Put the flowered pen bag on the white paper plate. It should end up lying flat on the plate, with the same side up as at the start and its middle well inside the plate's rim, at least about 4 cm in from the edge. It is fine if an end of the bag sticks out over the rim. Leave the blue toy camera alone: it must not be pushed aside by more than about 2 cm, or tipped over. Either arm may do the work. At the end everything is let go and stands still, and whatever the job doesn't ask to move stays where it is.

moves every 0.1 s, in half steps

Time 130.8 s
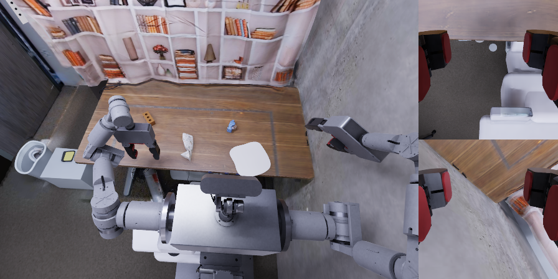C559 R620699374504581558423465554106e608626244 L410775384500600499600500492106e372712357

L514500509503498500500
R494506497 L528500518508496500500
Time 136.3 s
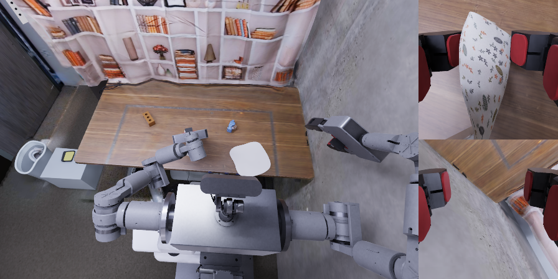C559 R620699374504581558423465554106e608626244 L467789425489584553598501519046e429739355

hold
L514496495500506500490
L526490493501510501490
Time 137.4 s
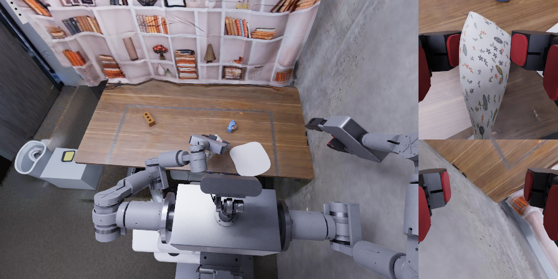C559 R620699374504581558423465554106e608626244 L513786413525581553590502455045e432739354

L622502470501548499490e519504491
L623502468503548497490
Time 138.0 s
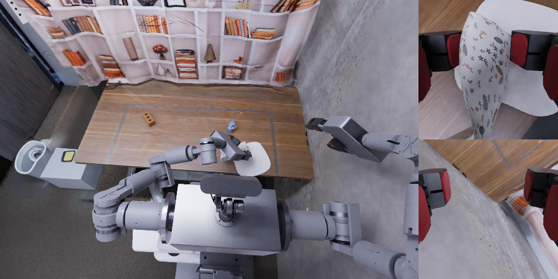C559 R620699374504581558423465554106e608626244 L552790403549581533553502415045e439734355

L616514470500544497490
L605518472501540499490e538452506
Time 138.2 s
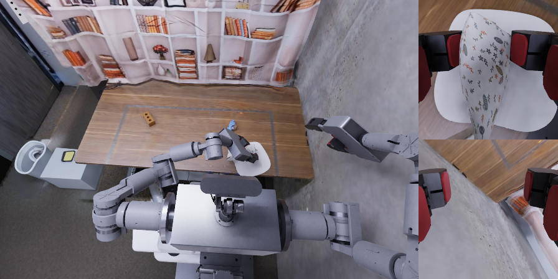C559 R620699374504581558423465554106e608626244 L564792400554580525539502408045e443729355

L573518482500528500490
L544516489499516499490
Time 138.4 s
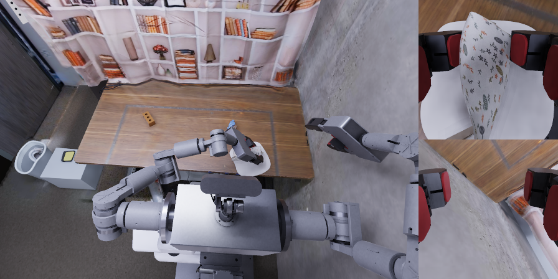C559 R620699374504581558423465554106e608626244 L571793399557580520531501405045e445724357

L519512497500508500490
L507502499
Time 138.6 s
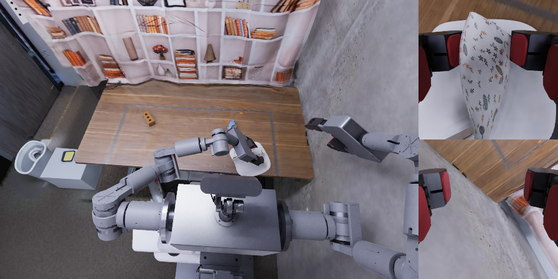C559 R620699374504581558423465554106e608626244 L572795398557580518529501404045e445722357

hold
hold
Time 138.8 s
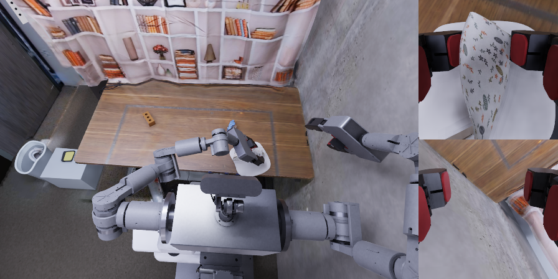C559 R620699374504581558423465554106e608626244 L572794398557580518529502404045e445722357

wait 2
L500508500
L500518500500498497490
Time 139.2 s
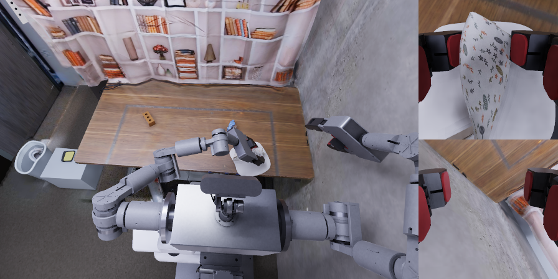C559 R620699374504581558423465554106e608626244 L572795398557580519529502404045e445723357

L500520500e499532487
L499522501e503528486
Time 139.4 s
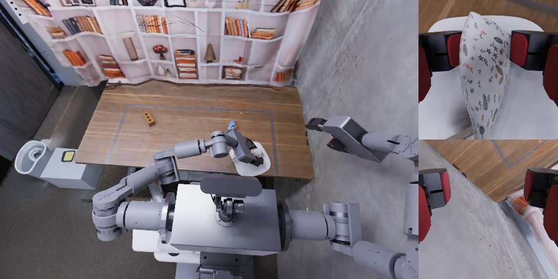C559 R620699374504581558423465554106e608626244 L572798398557580519529502404045e445726356

L500518500
L501512501
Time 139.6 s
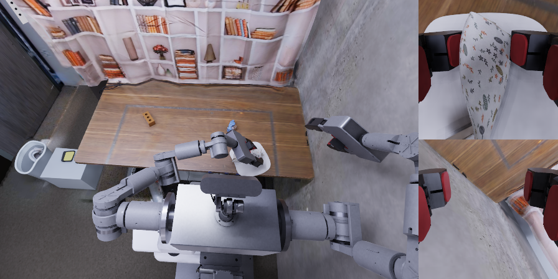C559 R620699374504581558423465554106e608626244 L572800398557580519529502404045e445727355

L500504500500500500521
L500498500500500500521
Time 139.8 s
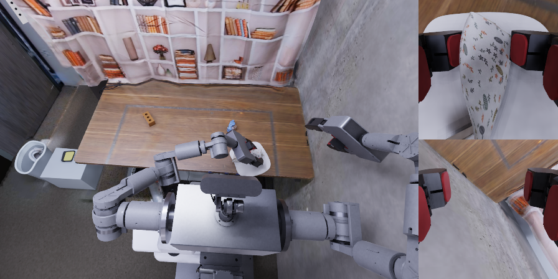C559 R620699374504581558423465554106e608626244 L572800399557580519529502404053e445727355

L500496500500500500540
L501494499500500500518
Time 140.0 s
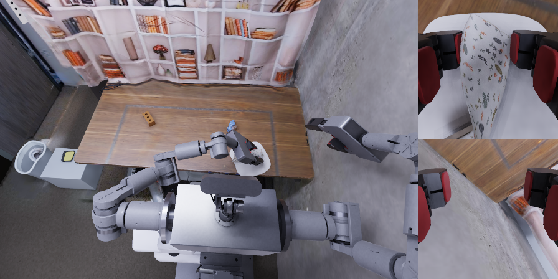C559 R620699374504581558423465554106e608626244 L572800398557580519529502404074e445727355

L501488499500500500527
L500480500500500500526
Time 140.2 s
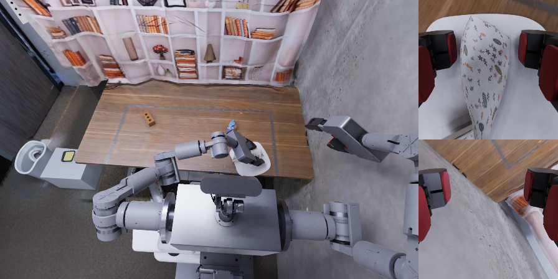C559 R620699374504581558423465554106e608626244 L572798399557580519529502404097e445726356

L500468500500500500512
L500456500500500500513
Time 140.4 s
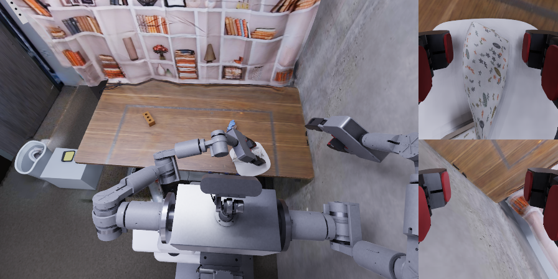C559 R620699374504581558423465554106e608626244 L572794399557580519529502404106e445724357

L500446500
L500440500
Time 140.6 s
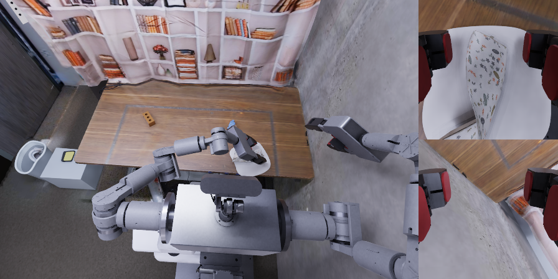C559 R620699374504581558423465554106e608626244 L572789399557580519529502404106e445720358

L500440500
L500442500
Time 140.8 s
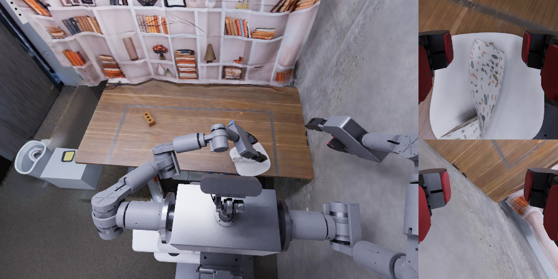C559 R620699374504581558423465554106e608626244 L572782399557580519529502404106e445715360

L500456500
L500468500
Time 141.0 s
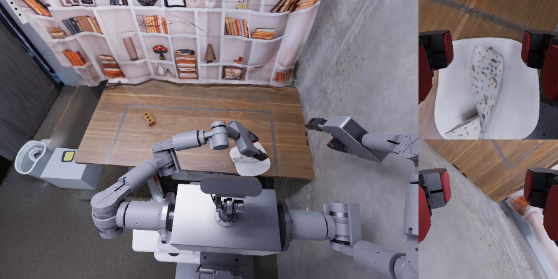C559 R620699374504581558423465554106e608626244 L572778399557580519529502404106e445712360

L500484500
hold
